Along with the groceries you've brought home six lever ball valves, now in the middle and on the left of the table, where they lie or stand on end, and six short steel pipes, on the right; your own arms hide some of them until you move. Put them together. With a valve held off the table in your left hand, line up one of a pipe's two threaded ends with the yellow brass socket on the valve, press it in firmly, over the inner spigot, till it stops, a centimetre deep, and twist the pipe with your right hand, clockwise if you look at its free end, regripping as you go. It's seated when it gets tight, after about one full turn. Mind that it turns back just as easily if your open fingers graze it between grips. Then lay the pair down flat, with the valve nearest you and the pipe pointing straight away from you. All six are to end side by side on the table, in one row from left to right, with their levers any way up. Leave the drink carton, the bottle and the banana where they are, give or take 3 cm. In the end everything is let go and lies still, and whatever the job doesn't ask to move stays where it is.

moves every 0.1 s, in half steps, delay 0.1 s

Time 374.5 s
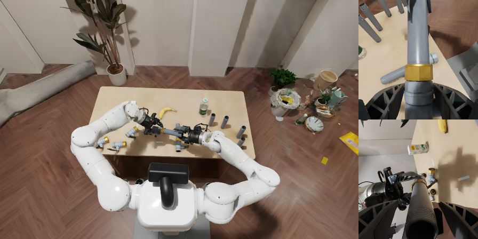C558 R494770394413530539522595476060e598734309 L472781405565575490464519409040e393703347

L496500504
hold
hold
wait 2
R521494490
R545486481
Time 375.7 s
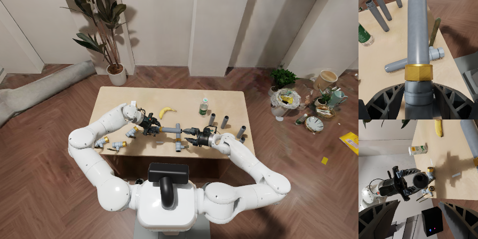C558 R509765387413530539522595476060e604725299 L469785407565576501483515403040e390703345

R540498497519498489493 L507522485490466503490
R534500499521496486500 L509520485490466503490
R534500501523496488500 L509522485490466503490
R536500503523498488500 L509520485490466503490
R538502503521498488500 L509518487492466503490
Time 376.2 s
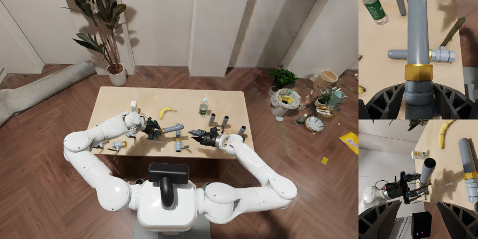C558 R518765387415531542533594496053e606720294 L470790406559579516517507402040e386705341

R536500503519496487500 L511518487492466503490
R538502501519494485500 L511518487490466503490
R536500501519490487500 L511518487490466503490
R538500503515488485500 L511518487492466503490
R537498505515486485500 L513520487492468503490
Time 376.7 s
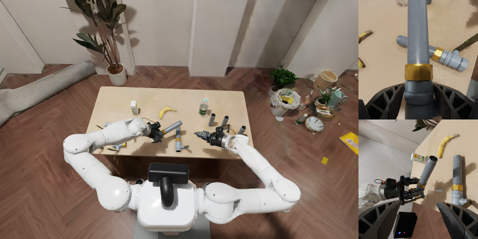C558 R527766387416535541544588515053e606718291 L471795405548583529550501414040e385708341

R537496507515486485500 L513520487490468505490
R535498507515486485500 L515518487492468505490
R533496506515486485500 L515518487492468503490e513532509
R533496506513486485500 L515520487492468503490e515532511
R535496505515486487500 L515520489492466503490
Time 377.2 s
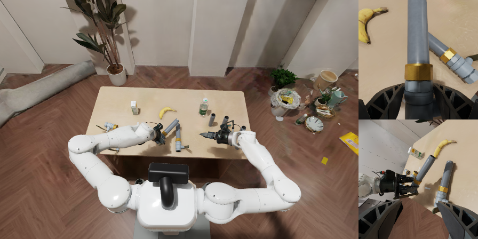C558 R537766387416543534553578533053e606717292 L472800403533587536576498435040e388714343

R533496506515486487500 L515518489492468503490
R533498506513486485500 L515516489492468503490
R533494506515484485500 L513518491492466503490
R533494508515486485500 L512518493492466505490
R533496508515486485500 L510518493492466505490
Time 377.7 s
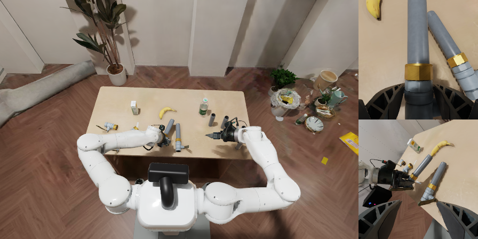C558 R546766388418550529558565550053e606717294 L474805401517591537594496465040e395719348

R533496506515486487500 L512518495494468502490
R533496506515486487500 L512520495494466504490
R533498506513486485500 L510520493492466505490
R533498506513486485500 L510534495494478502490
R533498506515484485500 L506550500498488502490
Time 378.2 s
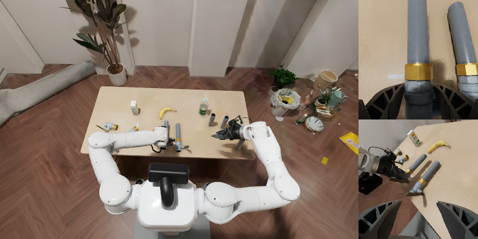C558 R555766388422558525557549565053e606717295 L477810400504594534600497495040e404724352

R532498504515484485500 L500548498
R533498506515486485500 L500536496e508526495
R533498506513486485500 L500518498500502502517e502518496
R532498504513486485500 L502506498500500500517
R533498506515486485500 L496476498500504500512
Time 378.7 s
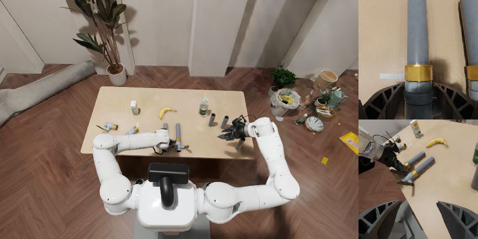C558 R564766389428566522553531579053e606716297 L477817400503594534600497498054e405728352

R532498504513484485500 L488456495
R532498504513484485500 L472450504502512502500
R533498506515486485500 L459458509502520502500
R534502503511486485500 L447466512502520502500
R536504501509486483500 L445468512502520502500
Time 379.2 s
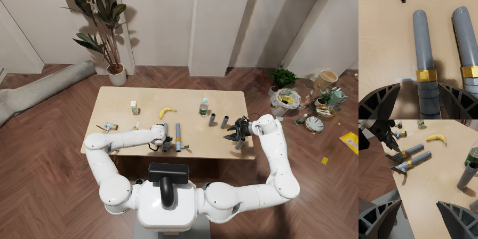C558 R573766389435573521544514589053e606715299 L470805402507593535599498486055e397722349

R532504504506488479500 L441476513500520502500
R532506504502488478500 L439484513500520502500
R528508504498490478500 L435494513500520502500
R527510506496492478500 L433502511500520502500
R526510504496490476500 L429508513500520504500
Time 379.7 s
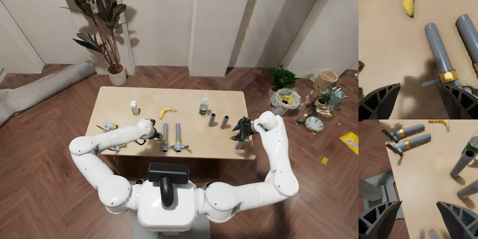C558 R583769390451586515537504593053e605714302 L454799408515593534594498465055e386716340

R526508504496490476500 L429510513498518504500
R526508504494492478500 L431510513498518504500
R526508504494492478500e496482520 L429510513500518502500
R527510506496490476500e495480518 L429512511498518502500
R533504508498490474500 L427514512498516504500
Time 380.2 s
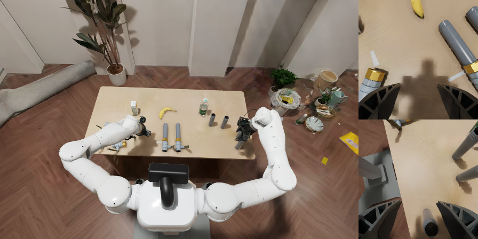C558 R591773390471595508530501596053e603713307 L438799413521592532585499448055e380713334

R529506506496492476500 L429512513498516504500
R526510504496492476500 L429512511498518504500
R524508502496492478500 L433510511498516504500
R518506503495492482500 L440512509498512502500e498480498
R514506503497494486500e495482512 L452512506498510502500e500482502
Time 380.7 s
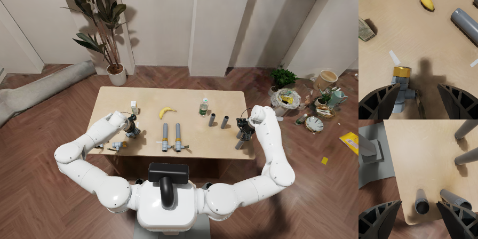C558 R598775390488599503524500597053e603711310 L425799417526592530577499437055e378711331

R508504501499496492500e498480506 L468510498498506504500
R510496503499496492500 L478510498498506504500
R510498503499498492500 L476512498498508502500
R508502501497498492500 L474512498498506502500
R508502499498498494500 L478512496498504504500
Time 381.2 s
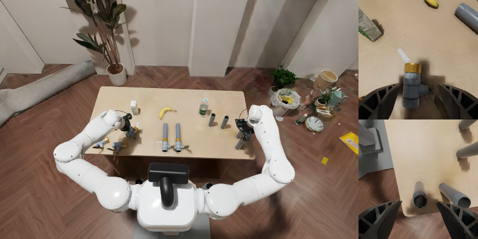C558 R601776391495600502521500598053e602708311 L419799419527592529573500432055e378709331

R506502502500498494500 L480512496496504504500
R508502501500498494500e498480504 L480512496496504502500
R506502502498498494500e496478506 L480512498498504502500
R508494503500498494500 L482512495498504502500
R502496504 L489512493
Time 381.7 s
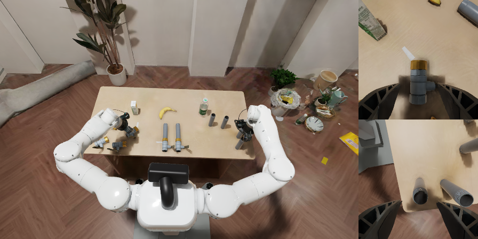C558 R602776391499600500520500598053e602706312 L416799420527592528571500430055e378708332

L493512492
L495512490
L495512490
L495512490
L495512490
L497510492
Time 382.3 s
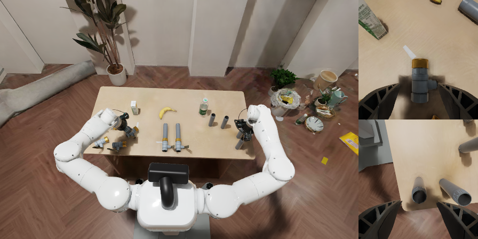C558 R602776391500600500519500598053e602706312 L415799420527592528571501430055e378708332

L500506496
L500504496
hold
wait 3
R500528500 L507526508
R500554500 L513550515
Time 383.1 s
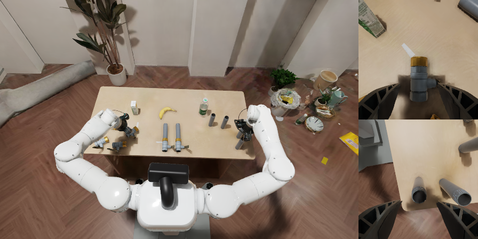C558 R603778392500600502519498598053e601707313 L415802420526592528571501429055e379709333

R500546494 L513540511
R500538494 L509532509
R500538500 L509532513
R500540496 L511532511
R498532496 L507526510
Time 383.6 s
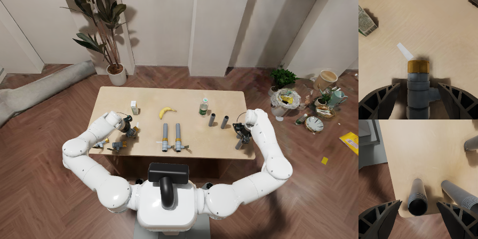C558 R603788391500600501519499598053e601709313 L418812422526593527570500429055e383713338

R498518496e496492506 L505512508
R498516498e497490508 L502510506
R502510502 L503512508
R498512502 L504514506
R498514500 L504512506
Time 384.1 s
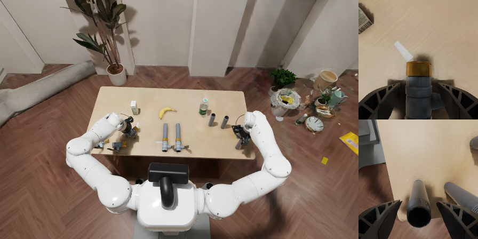C558 R603792391500600501519499598053e601709314 L419815423526593527571500429055e385715340

R498516498 L504512506
R500518498 L504512506
R500514498 L502508506
R498506496498500500464 L502502504500500500467
R498502498498500500464 L502500504500500500467
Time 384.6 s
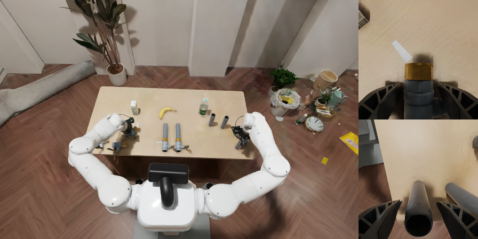C558 R603795391500600501519499598036e600709315 L419818424526593527571500429041e386716341

R498502498498500500479 L502498502500500500480
R498502498500500500486 L500498502500500500483
R498502498500500500486 L500498504500500500483
R498502498500500502486 L500498502500500500483
L500498502
